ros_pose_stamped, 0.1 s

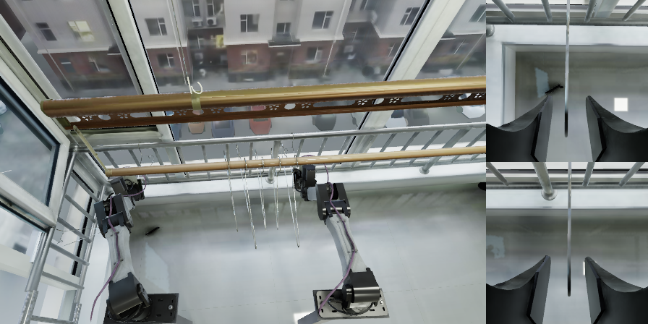R 604 -286 -304, 79 4 -62, 4 -100 0, 39. L 563 520 -312, 77 4 -63, 7 -100 1, 38. Camera -105 12 961, 55 -1 -84, -2 -100 0
right_pose: {position: {x: 0.6041, y: -0.2857, z: -0.3042}, orientation: {x: -0.899, y: -0.018, z: -0.437, w: 0.011}}
right_gripper: {position: 0.0388}
left_pose: {position: {x: 0.5626, y: 0.5205, z: -0.3119}, orientation: {x: -0.902, y: -0.032, z: -0.430, w: 0.009}}
left_gripper: {position: 0.0382}

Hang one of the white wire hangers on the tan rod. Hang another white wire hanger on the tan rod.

right_pose: {position: {x: 0.6042, y: -0.2857, z: -0.3042}, orientation: {x: -0.899, y: -0.018, z: -0.437, w: 0.011}}
right_gripper: {position: 0.0331}
left_pose: {position: {x: 0.5625, y: 0.5205, z: -0.3120}, orientation: {x: -0.902, y: -0.032, z: -0.429, w: 0.009}}
left_gripper: {position: 0.0332}
